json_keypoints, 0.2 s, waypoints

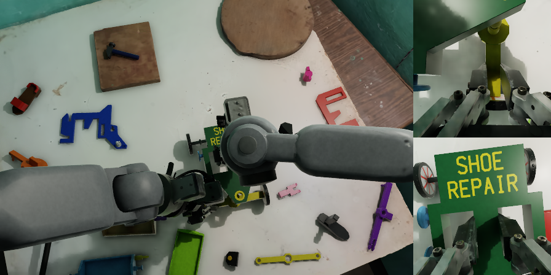R 442 103 81, 24 7 -97, 26 -96 0, 26. L 334 128 34, 13 -48 -87, -97 -26 0, 16. Camera 183 140 922, 33 2 -94, 6 -100 0
{"right": {"points": [413.2, 94.7, 197.0, 436.2, 125.3, 80.9, 448.3, 80.9, 80.8]}, "left": {"points": [318.8, 185.7, 138.0, 316.7, 123.7, 33.7, 351.4, 133.0, 33.7]}}

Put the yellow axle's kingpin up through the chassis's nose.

{"right": {"points": [410.0, 103.0, 193.0, 437.7, 120.9, 77.2, 442.9, 101.6, 77.2]}, "left": {"points": [318.9, 186.6, 136.7, 324.5, 125.7, 32.9, 343.9, 130.8, 32.9]}}
